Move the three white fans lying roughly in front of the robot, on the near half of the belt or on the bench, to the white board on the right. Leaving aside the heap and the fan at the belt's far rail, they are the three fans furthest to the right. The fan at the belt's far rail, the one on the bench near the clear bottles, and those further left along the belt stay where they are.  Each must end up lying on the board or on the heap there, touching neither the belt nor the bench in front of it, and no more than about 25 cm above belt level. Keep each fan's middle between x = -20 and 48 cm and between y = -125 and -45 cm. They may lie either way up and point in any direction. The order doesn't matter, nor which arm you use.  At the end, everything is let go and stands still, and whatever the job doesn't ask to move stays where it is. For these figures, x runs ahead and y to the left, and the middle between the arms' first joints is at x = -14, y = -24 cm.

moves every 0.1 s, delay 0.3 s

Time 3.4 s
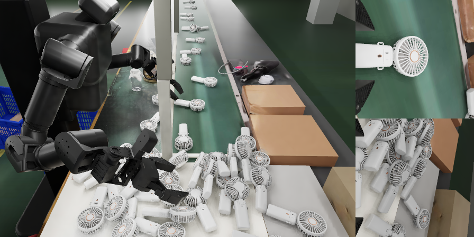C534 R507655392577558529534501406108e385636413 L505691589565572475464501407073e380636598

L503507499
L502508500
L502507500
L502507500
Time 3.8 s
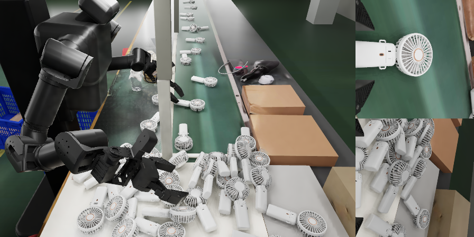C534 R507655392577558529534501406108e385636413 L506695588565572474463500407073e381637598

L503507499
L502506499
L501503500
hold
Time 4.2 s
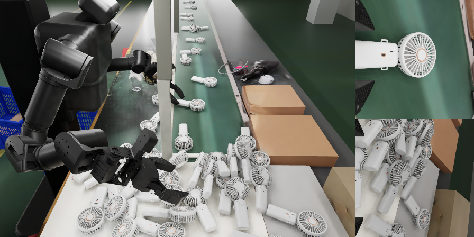C534 R507655392577558529534501406108e385636413 L507698588565572475463500407073e382637598

hold
hold
L501500500500500500460
L501499500500500500460
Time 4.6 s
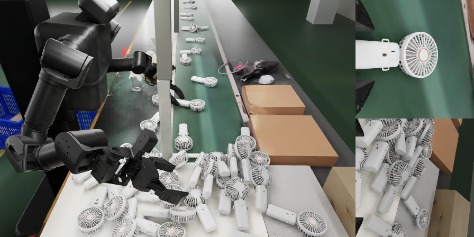C534 R507655392577558529534501406108e385636413 L507699588565572474463500407073e382638597

L500500500500500500460
L500500500500500500460
L500499500500500500463
L500499500500500500463
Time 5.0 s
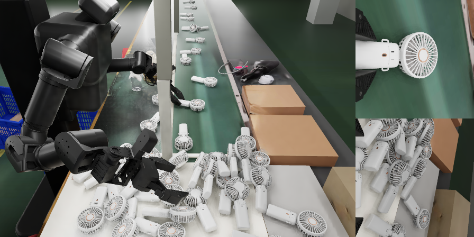C534 R507655392577558529534501406108e385636413 L507699588565572475463500407042e383638597

L503492499500500500463
L506485499
L512475494500502499490
L515469488500504499490
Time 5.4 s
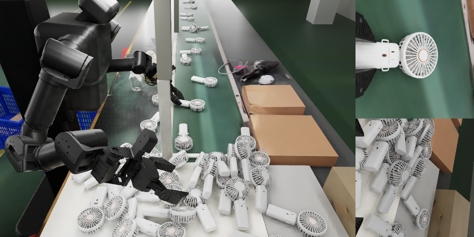C534 R507655392577558529534501406108e385636413 L507699588564572475463500407038e383638598

L515471478500507499490
L513476472500508499490
L509482466500509499490
L509485465500510499490
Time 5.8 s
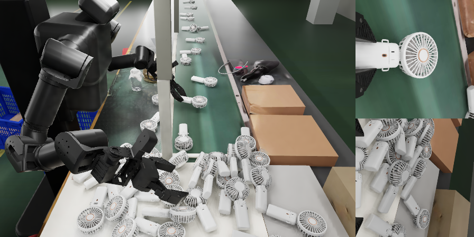C534 R507655392577558529534501406108e385636413 L511691585563573473460500408038e387638600

L507489464500510499490
L507490464500510499490
L506491463499510500490
L506490463499510499490
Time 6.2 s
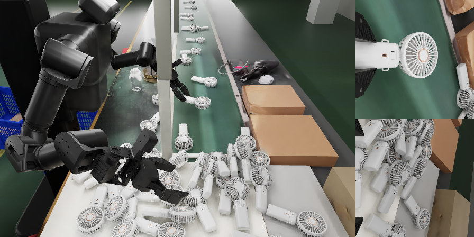C534 R507655392577558529534501406108e385636413 L514684572559573465449501414038e394639604

L506490463500510499490
L505491463500510500490
L506491463500511499490
L506491464500511499490
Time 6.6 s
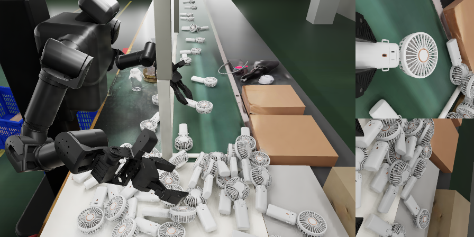C534 R507655392577558529534501406108e385636413 L517681558554572457438500422038e402639606

L506492465500510500490
L507492465500509500490
L506492464500510500490
L506492464500510499490
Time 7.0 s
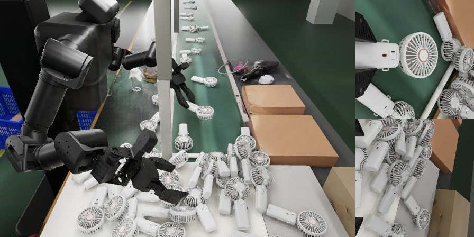C534 R507655392577558529534501406108e385636413 L519679543548572450427500431038e413640607

L506492465500510499490
L505492465500510500490
L506492464500510500490
L506492464500510500490
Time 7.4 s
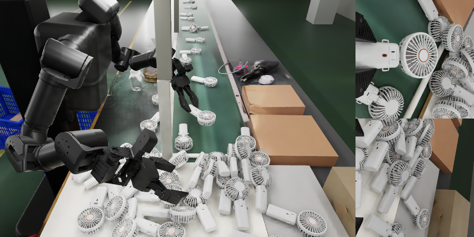C534 R507655392577558529534501406108e385636413 L521676529541572444419501442038e425640605

L506492464500510500490
L506491464500510499490
L506491464500509499490
L506492464500509500490
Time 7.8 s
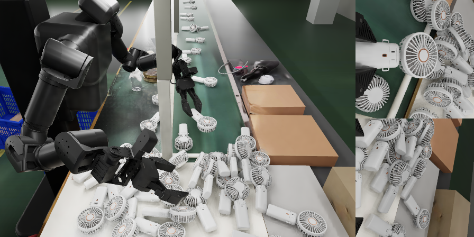C534 R507655392577558529534501406108e385636413 L523673515532572439411500454038e438639601

L504493464499510500490
L504493465500509499490
L503494465500508500490
L501493463500509500490
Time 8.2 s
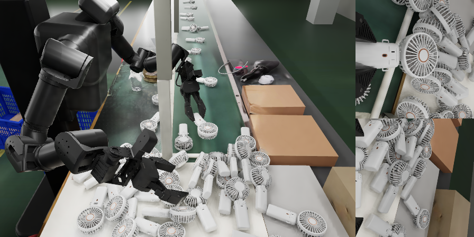C534 R507655392577558529534501406108e385636413 L525670500524572435406500466038e449637594

L500495464500508500490
L499496464500507500490
L498497464500507500490
L497496464500507500490
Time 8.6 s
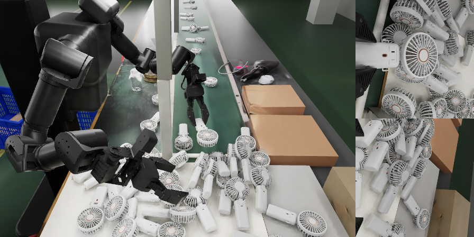C534 R507655392577558529534501406108e385636413 L526668486516572433403501478038e458635586

L495497465500506500490
L494498465500505499490
L493500465500505500490
L493500464500505500490
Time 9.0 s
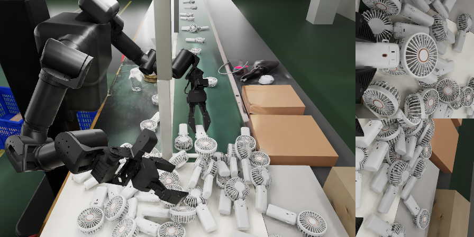C534 R507655392577558529534501406108e385636413 L525667471509572431401500487038e465632576

L497499479
L497501482500502500490e509491492
L498503481500502500490e510489491
L497502479500503499490
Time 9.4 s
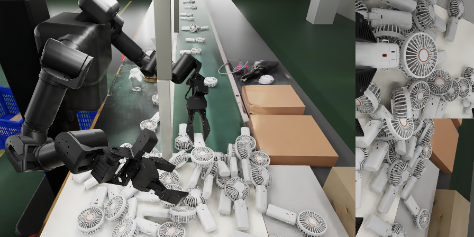C534 R507655392577558529534501406108e385636413 L522667458505572431400501493038e468630566

L498500487
L499503491
L500504491
L498504490500501500490e506492496
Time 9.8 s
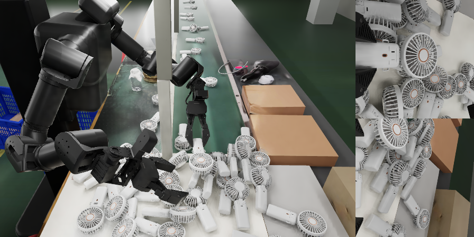C534 R507655392577558529534501406108e385636413 L521668451503572431400501496038e471628562

L499504491e507491498
L502504495
L500504494
L498502492499502500490
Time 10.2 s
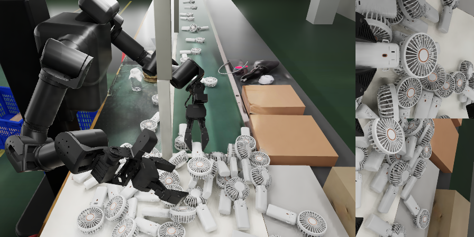C534 R507655392577558529534501406108e385636413 L520670447503572430400501497038e471627560

L499502493
L500501497e505494499
L500499498e505494501
L502499501
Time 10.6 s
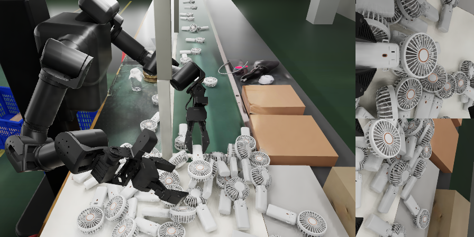C534 R507655392577558529534501406108e385636413 L521672445502572430400501498038e472625558

hold
hold
hold
L500502499
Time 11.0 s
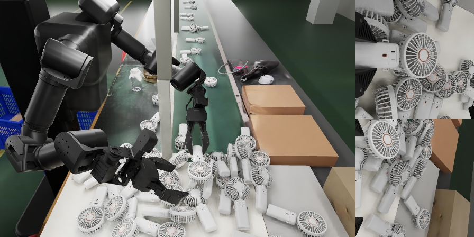C534 R507655392577558529534501406108e385636413 L520672444502572430400501498038e473624558

L501505500
L500506500
L499507499
L499507499e503496501
L499506499e505494502
L500500500500500500490
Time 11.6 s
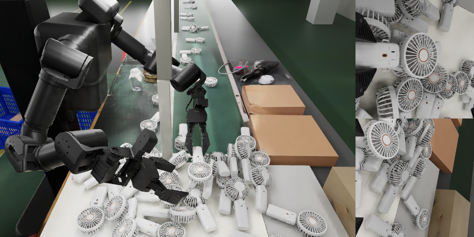C534 R507655392577558529534501406108e385636413 L521674444502572430400501498038e473624558

L500500500
hold
hold
L500500500500500500521
